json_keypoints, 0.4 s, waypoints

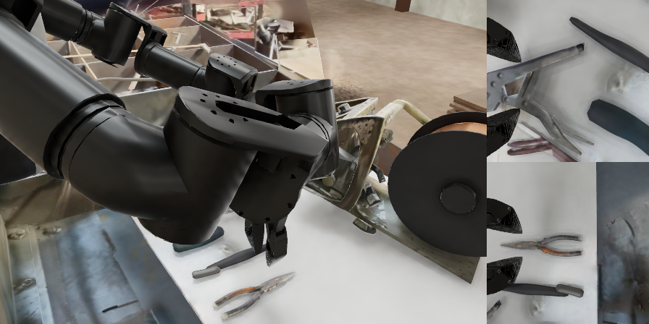R 370 -254 94, -2 -1 -100, -10 100 -1, 34. L 479 -26 20, 0 -2 -100, -57 82 -2, 67. Camera 66 -740 641, 40 75 -52, 88 -47 0
{"right": {"points": [372.1, -252.3, 213.6, 372.5, -280.9, 94.0, 367.2, -227.1, 93.3]}, "left": {"points": [478.9, -24.1, 140.5, 454.4, 9.6, 19.8, 503.9, -62.1, 21.2]}}

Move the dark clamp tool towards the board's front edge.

{"right": {"points": [372.0, -253.0, 213.4, 372.3, -281.6, 93.7, 367.0, -227.1, 93.2]}, "left": {"points": [478.5, -26.0, 132.5, 464.9, -9.1, 12.2, 491.5, -46.9, 12.8]}}
